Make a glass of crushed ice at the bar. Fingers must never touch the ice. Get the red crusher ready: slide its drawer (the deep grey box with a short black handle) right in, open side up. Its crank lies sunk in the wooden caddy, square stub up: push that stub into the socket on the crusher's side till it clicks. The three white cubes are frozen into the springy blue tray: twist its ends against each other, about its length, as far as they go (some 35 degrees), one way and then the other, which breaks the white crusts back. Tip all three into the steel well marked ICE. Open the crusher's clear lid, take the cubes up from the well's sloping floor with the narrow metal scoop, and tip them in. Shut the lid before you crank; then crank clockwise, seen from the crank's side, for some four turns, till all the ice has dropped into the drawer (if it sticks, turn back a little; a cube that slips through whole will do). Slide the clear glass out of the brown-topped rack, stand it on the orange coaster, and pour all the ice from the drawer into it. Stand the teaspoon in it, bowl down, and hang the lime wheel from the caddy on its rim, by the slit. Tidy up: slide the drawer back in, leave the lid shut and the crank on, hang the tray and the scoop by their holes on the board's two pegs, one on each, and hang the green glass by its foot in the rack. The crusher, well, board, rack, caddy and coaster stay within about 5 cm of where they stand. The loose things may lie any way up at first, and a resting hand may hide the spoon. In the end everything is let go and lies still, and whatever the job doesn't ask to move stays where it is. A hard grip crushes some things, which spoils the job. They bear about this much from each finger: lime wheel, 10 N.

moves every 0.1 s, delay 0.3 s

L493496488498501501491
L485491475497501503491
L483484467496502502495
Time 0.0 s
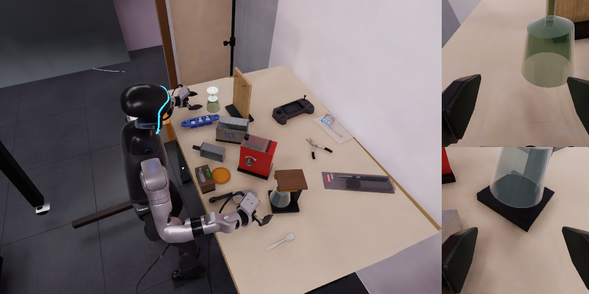C550 R541729364577539551560485421082e461710337 L473729519587527540538515409080e412706459

L494482478497502499500
L494485478497500496485
L487489473496499496485
L482489466496499496492
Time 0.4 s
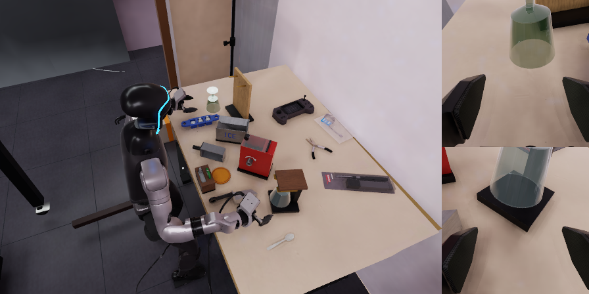C550 R541729364577539551560485421082e461710337 L467726510587532537535513407070e403706454

L490488478498500496500
L489490479499500494500
L483495475498500494500
L478497471498500493500
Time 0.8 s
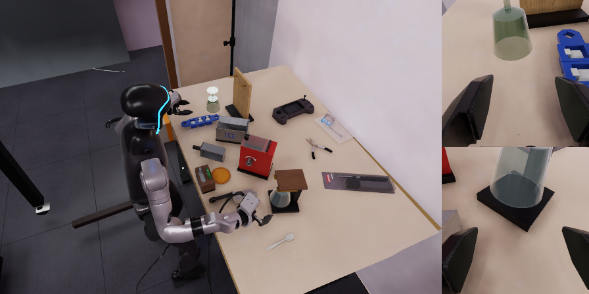C550 R541729364577539551560485421082e461710337 L462724500588531536535508407059e396706446

L486493479500501494500
L491495482499502496500
L492499483498502497500
L491502482497501498500
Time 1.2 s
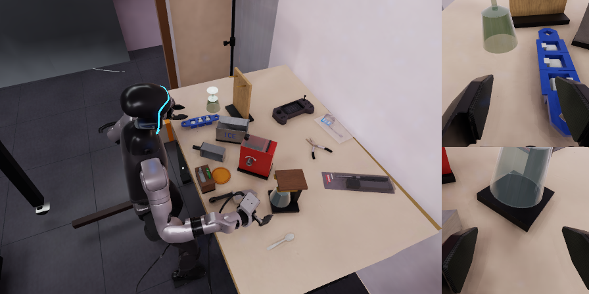C550 R541729364577539551560485421082e461710337 L457725492590527535536504407059e392705439

L493502484497501498500
L494501487
L495501489498501499500
L495501490
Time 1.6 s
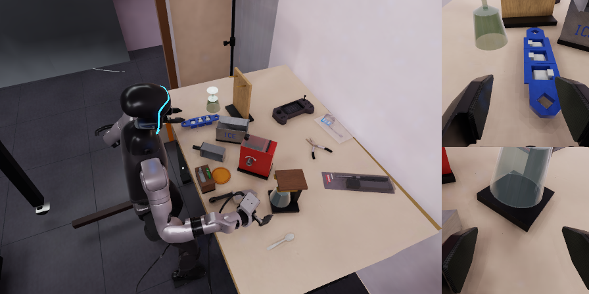C550 R541729364577539551560485421082e461710337 L455725486591526533534501406059e389705434

L495501491498501499500
L494501491
L494502491498501500500
L495502494
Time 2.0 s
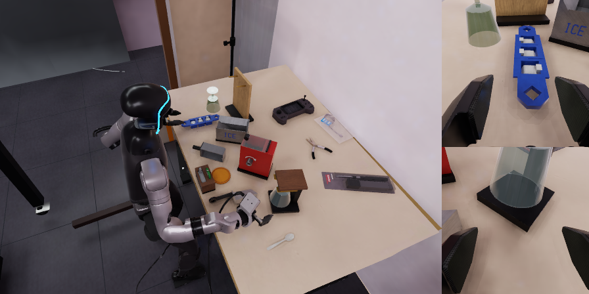C550 R541729364577539551560485421082e461710337 L454725483591525531533499405059e388704432

L497501497
L497500498
L497501499
L497501499
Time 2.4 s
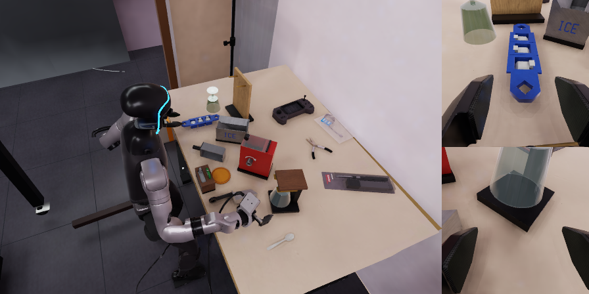C550 R541729364577539551560485421082e461710337 L453725481592525530531499405059e388703430

L497501499
L497501499
hold
hold
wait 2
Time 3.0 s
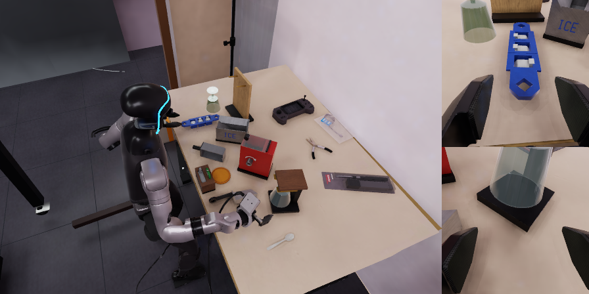C550 R541729364577539551560485421082e461710337 L452726481592526530532498405059e388704430

L505506500
L510513501
L509514501
L507514502
L507513502
L508513503
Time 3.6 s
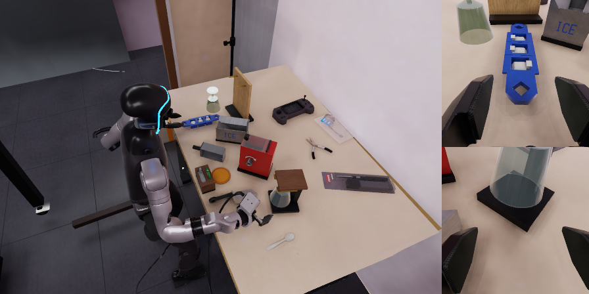C550 R541729364577539551560485421082e461710337 L455728481592525529531497405059e390705431

L507511503
L506510502
L505508501
L505507502
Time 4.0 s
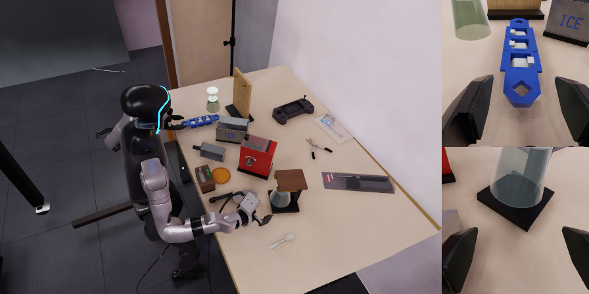C550 R541729364577539551560485421082e461710337 L458731482592525530531496405059e392708432

L505507502
L505508502
L503506501
L502504500
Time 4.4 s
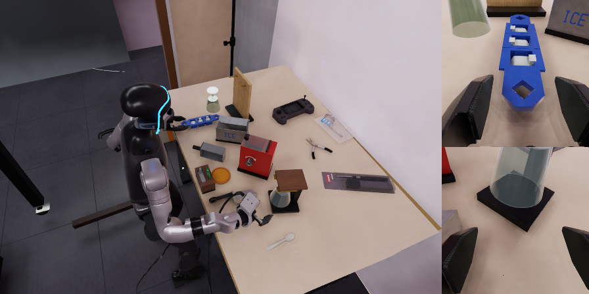C550 R541729364577539551560485421082e461710337 L459733482592525530531496405059e393709432

L501502500500500501460
L501502500500500501460
L501502500500500501460
L501502500500501501465
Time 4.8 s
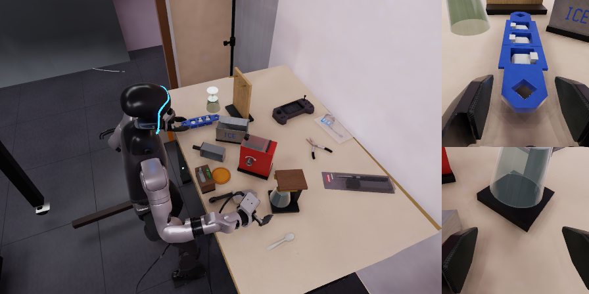C550 R541729364577539551560485421082e461710337 L460734482592525530532497405044e394709433

L501502500500500501465
L501502500500500501465
hold
hold
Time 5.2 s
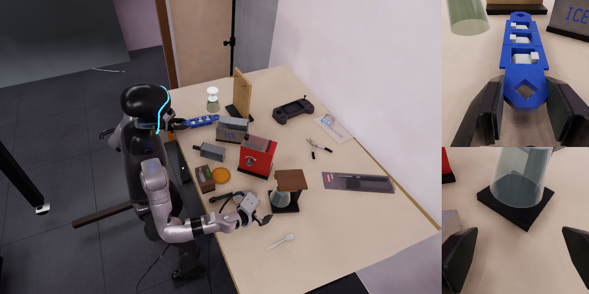C550 R541729364577539551560485421082e461710337 L460734482592525530531497405036e394709433

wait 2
R490485510495492488491 L499491499
R480469520489485477491 L498480499
R472459530485479468485 L485477487502505501490
R471455533484477465490 L474477477506510499490
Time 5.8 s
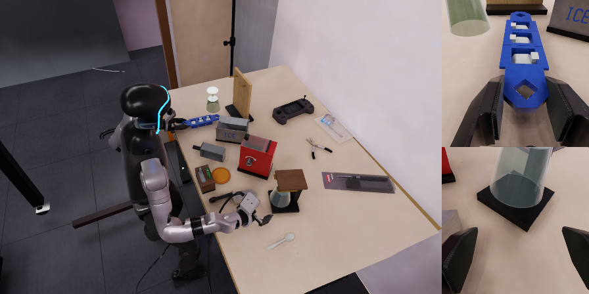C550 R540728365577537552561483422078e460710336 L460734482592526530532497405036e393708432

R471459533484477465485 L471467470510518497490
R470462532484477465490 L475457468513524496490
R469467532485477466485 L489443473513529494490
R468470531485477466490 L501436477512531492490
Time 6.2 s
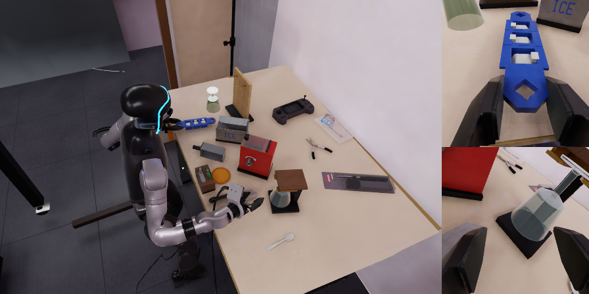C550 R530713375571517569563441449058e455708332 L450728474593531518518502402036e386701431

R467474530485477467480 L518441474508528487490
R467478530484478467484 L527450468503524485490
R467481530484478467491 L535466460498519482490
R467483530485478467500 L537479455494517482490
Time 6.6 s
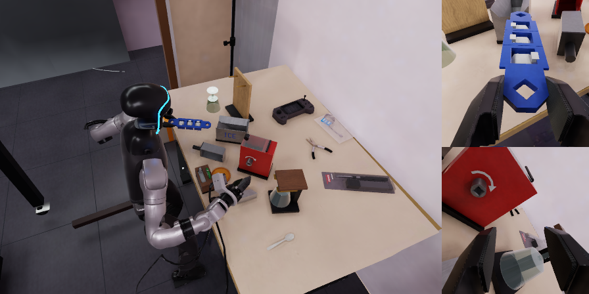C550 R521703385556506582546415475040e455706330 L450713465596526490486513402036e382695433

R468487529485477467500 L537490452490516483490
R468490528485477467500 L535498449489517486490
R468494528484478468500 L531504446486520489490
R468497527484479468500 L527509444483522491490
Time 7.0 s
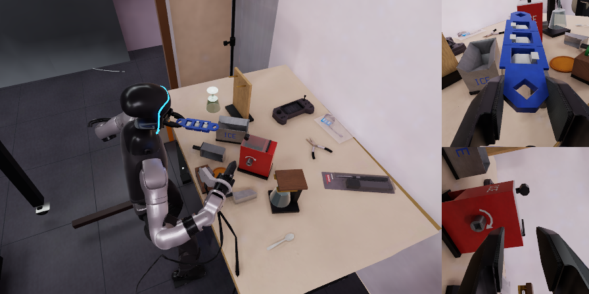C550 R511695395534504594510401500031e460704330 L463704451594506467467513407036e386699437

R479500517490486480500 L515507463488516495490
R490502507496494492500 L504503481494508497490
R498502501 L499497495499502498490
L499495498
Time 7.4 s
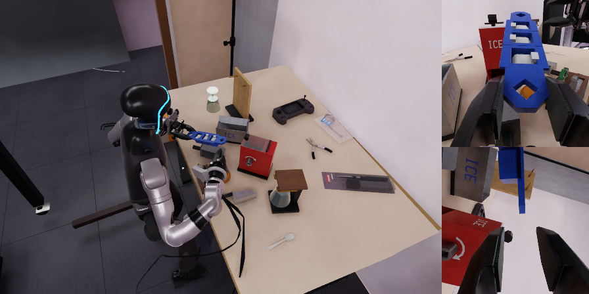C550 R500692405512513598471406516031e467703331 L474708434584490447447501415036e394708438

L500494498500500497490
L500494498500501496490
L500494499500501497490
L500496500
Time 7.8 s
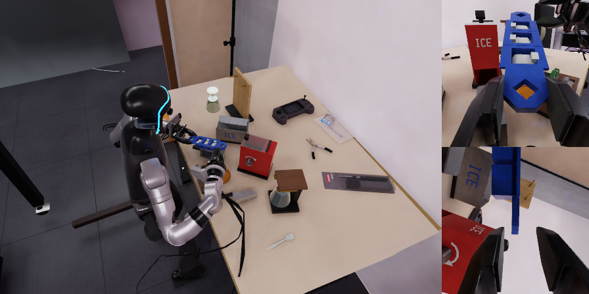C550 R500693405511514598469406516031e468703331 L474708433584490446446500416036e395709438

L500498500
hold
hold
hold
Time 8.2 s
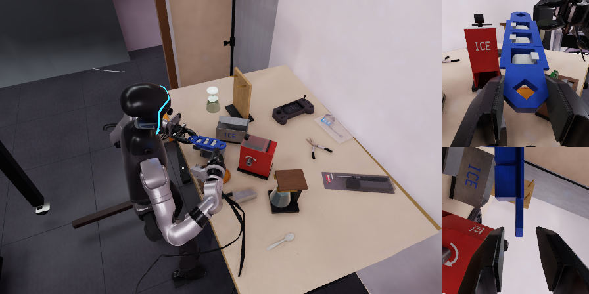C550 R500693405511513599470406516031e468703331 L474707433583488446446501416036e395709438

hold
hold
hold
R501499510501498499500
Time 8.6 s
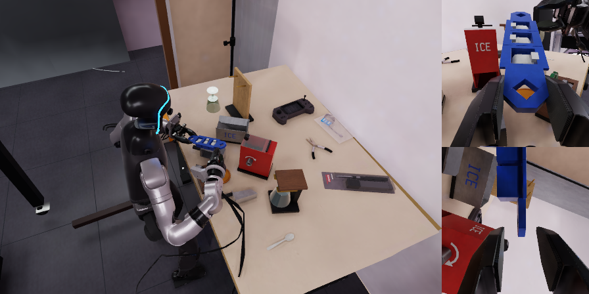C550 R500693405511513599470406516031e468703332 L474707433583488446446501416036e395709438

R501499517502497498500
R502501516502498497500
R502505513
R503504512
R502502513
R502503511
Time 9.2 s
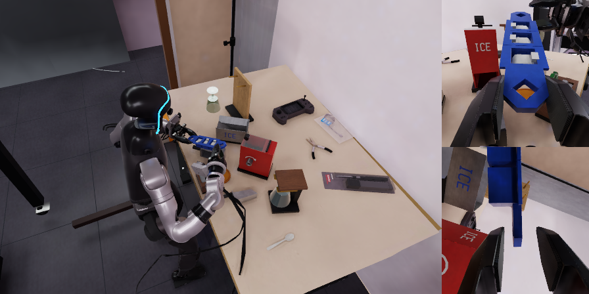C550 R500693410509509599469406512031e471705335 L474707433583488446446501416036e395709438

R502503510
R502502507
R502502507
R502502507
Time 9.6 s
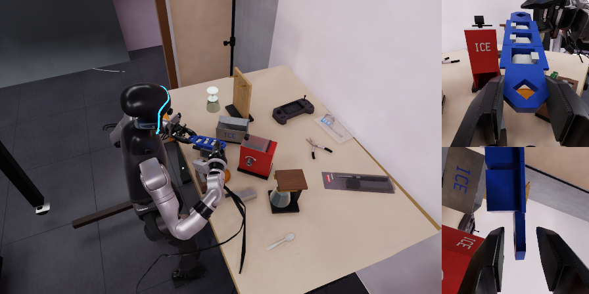C550 R500693414509509599469406511031e472706338 L474707433583488446446501416036e395709438

R502501507
R501501505
R501501503
R501500501499500498469
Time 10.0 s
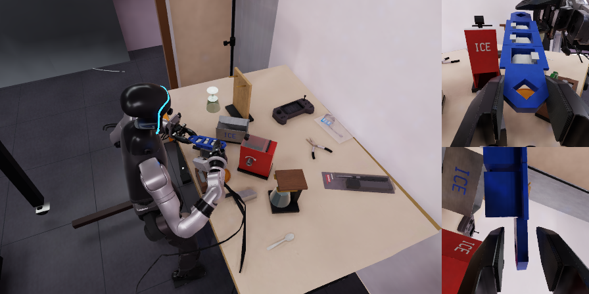C550 R501694416509509599469406511031e473707340 L474707433583488446446501416036e395709438

R501500501499500498469
R500499501499500498483
R500499501499500498493
R500499501500500498493
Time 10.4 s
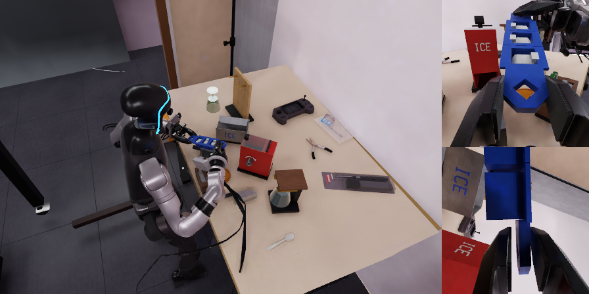C550 R501694417509510599469406512008e473707340 L474707433583488446446501416036e395709438

R500499501500500499493
hold
hold
hold
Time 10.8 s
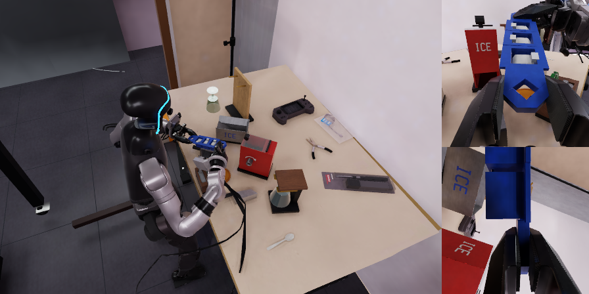C550 R501694417509510599468406513008e473707340 L474707433584488446446501416036e395709438

hold
R500501500494503504493 L500500500503498497490
R500502499487506509493 L500500500506496495490
R500503499483508513493 L500500500510495493490
R501505498482508515493 L500501500511495493490
R501506498482509515493 L500501500511495493490
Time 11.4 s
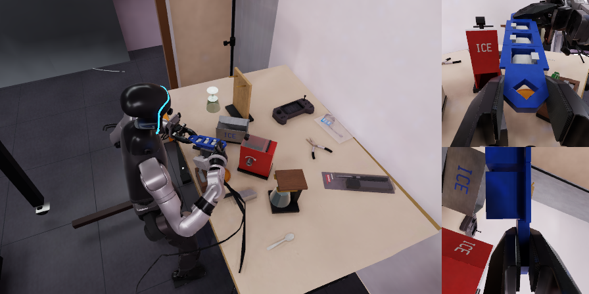C550 R501694417512517598471406519008e475706340 L474707433584487448448504415036e395709437

R500506498482509515493 L500501500511495493490
R500505498488506511493 L500501500508497495490
R500504498494503507493 L500501500504499498490
R501503498498501504493
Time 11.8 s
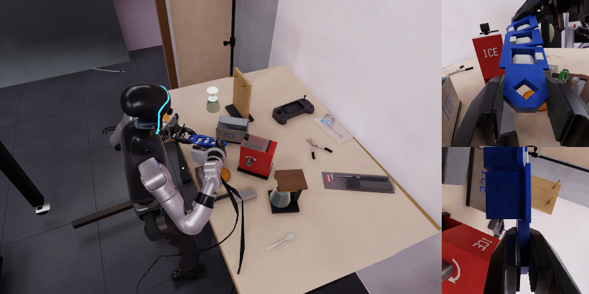C550 R501694417517542589489411544008e479702341 L474707433586486452455520413036e396710434

R501503498
R501502499506498497493 L500501500499502502490
R501500500512495492493 L500501499495503504490
R501498501517492487493 L500500499491504506490
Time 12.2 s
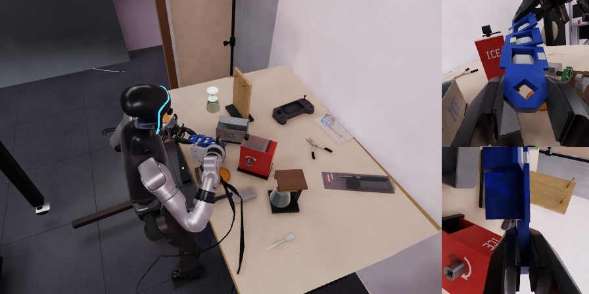C550 R501694417517545588493412546008e480702341 L474707433586486452455521413036e396710434

R501495501519491485493 L500499499489505507490
R501496501519492486493 L500499499489505508490
R500496500519492486493 L500500499488505508490
R500496500518492486493 L500500498488505508490
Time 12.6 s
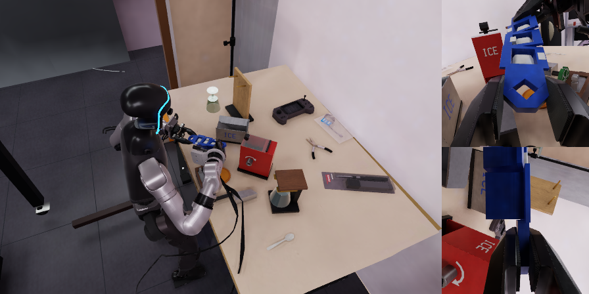C550 R501695417514527595480407530008e476704340 L473707433585487449451513414036e395710435

R499496499518491486493 L500500498488506508490
R499497499518491486493 L500500498489506508490
R498498499518491487493 L499501498489506508490
R498499498518491487493 L499502498489505509490
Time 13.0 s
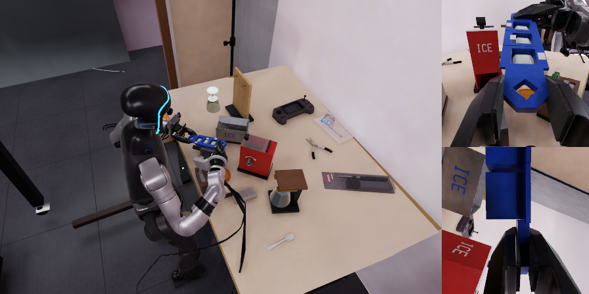C550 R501693417506503600463407506008e473708342 L474707433583487446445499416036e395709439

R498499498518491487493 L499502498488506509490
R498499499511494491493 L499502499492504506490
R499501500505497496493 L499502500496502504490
R497499500502498498493 L499502499497501502490
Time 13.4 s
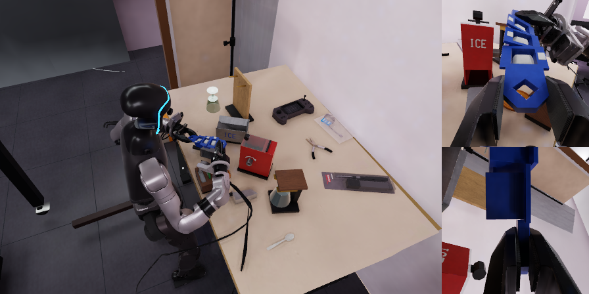C550 R501693417494479598449416479008e472711345 L474707433581487442441483421036e395708441

R498498500 L499502499497501502490
R498499500495502504492 L499502499501500499490
R499500500488505508492 L499502499505498497490
R499500500484507512493 L499501499509496495490
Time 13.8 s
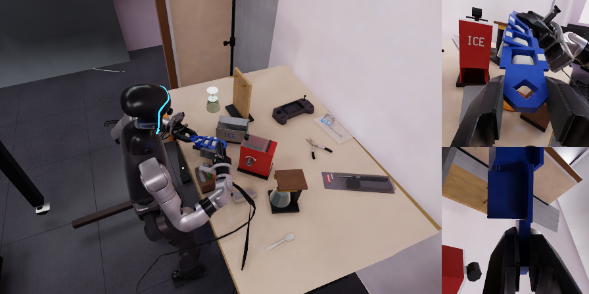C550 R501693417493477597448418477009e472711346 L474707433581487442441482421036e396708442

R500501500482508513493 L500502499511495494490
R500502499482508514493 L501501499511495493490
R501502499482508514493 L501501500511495493490
R500503500489506510493 L500502500508497496490
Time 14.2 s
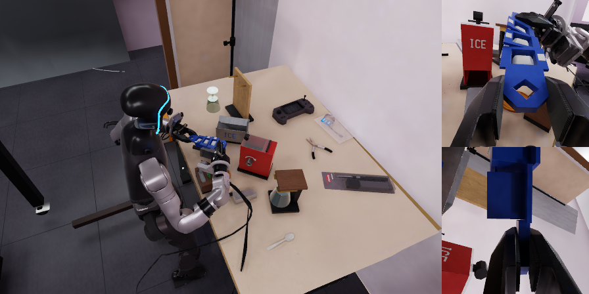C550 R501693417502494600456410495008e472710344 L474707433582487444443490418036e395708440

R499501500495503505493 L500502500504499498490
L500502500
L500502499
L500503499
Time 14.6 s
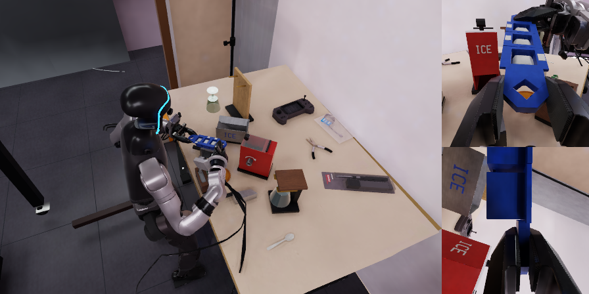C550 R501693417509509599467406512008e473708342 L474706433583486447446500416036e395709438

L500503499
L500502499
hold
hold
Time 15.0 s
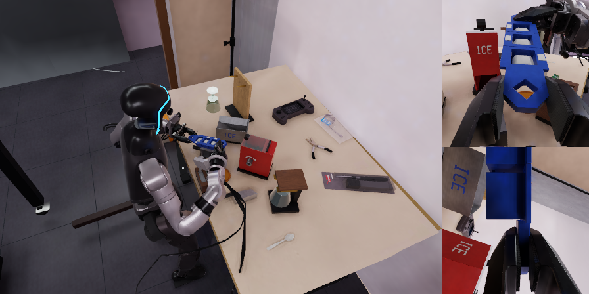C550 R501694417509510599467406512008e473708342 L474707433583486447446501416036e395709438

hold
hold
R500500500500499500523
R500500500500499500523
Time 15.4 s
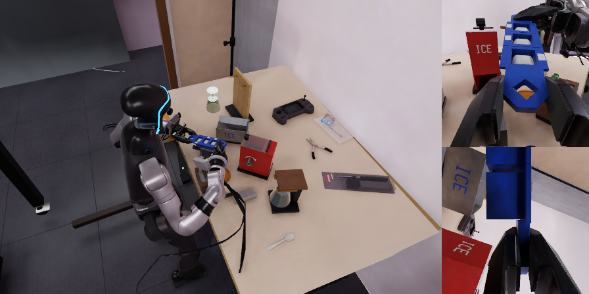C550 R501694417509511599468406513010e473708342 L474707433583487446446501416036e395709438

R500500500501499500517
L501498503
L501498502
L500498502
L500498502
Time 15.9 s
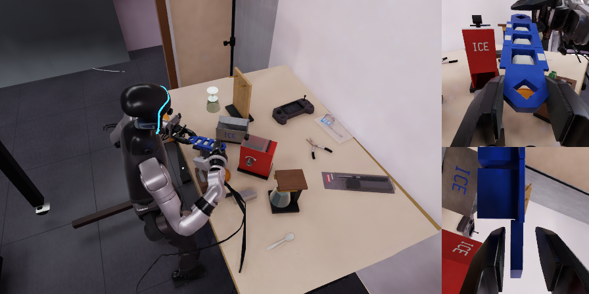C550 R501694417508510599467406512029e473708342 L473708432583488445445501417036e395709438

R500499489 L500499502
R498497478 L500499501
R496496470
R494492470
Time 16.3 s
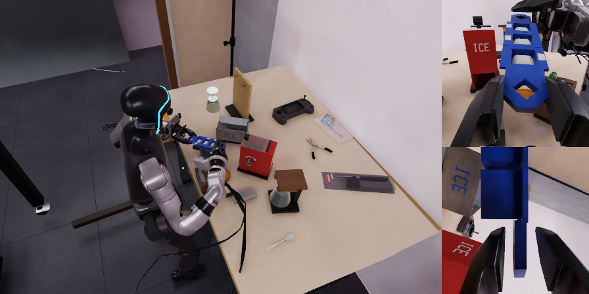C550 R501694415509511599468406513029e472707339 L473707433583487446445501416036e395709438

R496492481 L509485516510496507490
R497494492 L519470532520493514490
R498496498 L524463544527490517490
R499498499 L524465550529487516490
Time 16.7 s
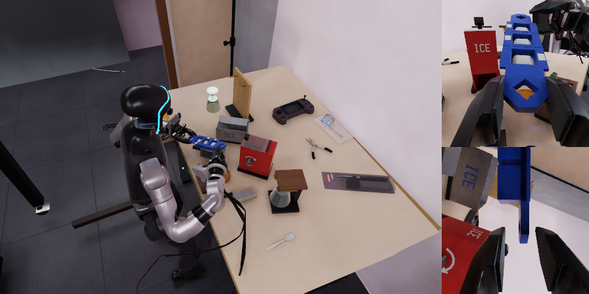C550 R500693406509511599467406513029e469705335 L475705436585495447447504415036e397705445

R499499499 L525478559532483511490
L526487564536482507490
L528504567539480499490
L530516567543479495490
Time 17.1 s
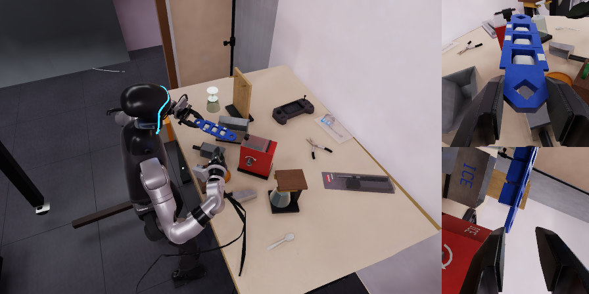C550 R500693406509510599467406512029e469705334 L483695449587526458452525416036e400697460

L526524552541485490490
L521524540540491488490
L512517525537498489490
L506509515536502491490
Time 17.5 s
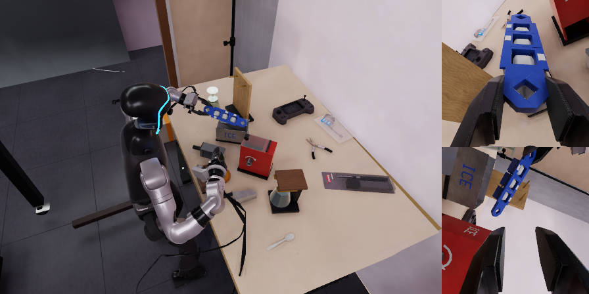C550 R500692406508510599467406512029e469704334 L492699468593535491470562427036e405691467

L503502508535504492490
L502499508535504492490
L502498507535504492490
L502497507535504492490
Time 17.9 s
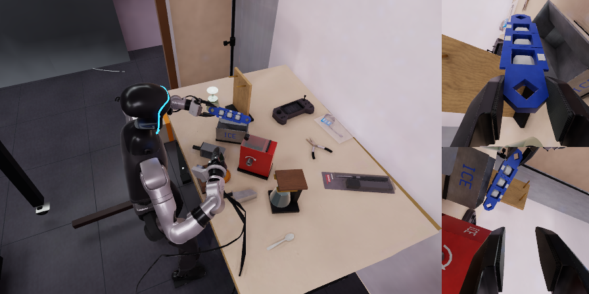C550 R500692406508510599467406512029e469704334 L495706473596526502477588457036e406692467

L502496506534505492490
L502496506534505492490
L501495505535504492490
L501494504535504492490
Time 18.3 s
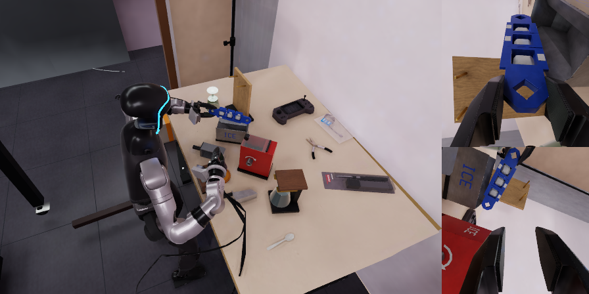C550 R500692406508510599467406512029e469704334 L495707473599516503484599498036e406692467

L502493503535504492490
L502494504535504492490
L502493504535504491490
L501494504535504491490
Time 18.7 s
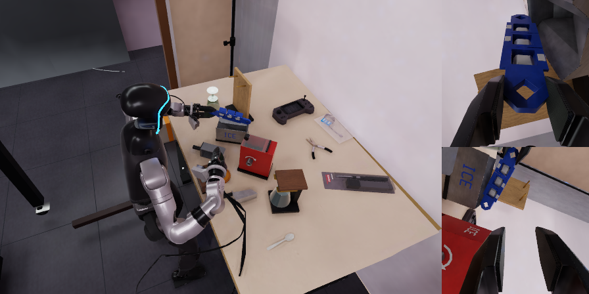C550 R500692406508510599467406512029e469704334 L495708472600508500492593535036e406692467

L501494504534503491490
L501494502534504491490
L501494502534504491490
L500494501535504491490
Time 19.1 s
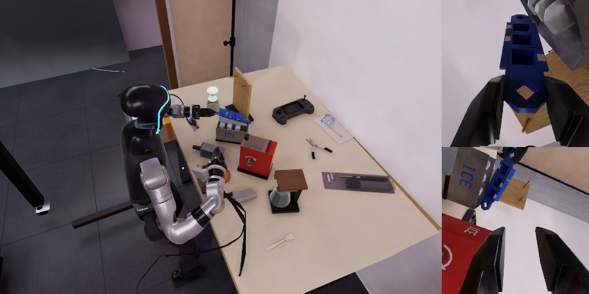C550 R500692406508510599467406512029e469704334 L495708472600501495502574567036e407693467

L500494501535504491490
L500493500535504491490
L501493501524503493490
L501493502513501495490e504496504
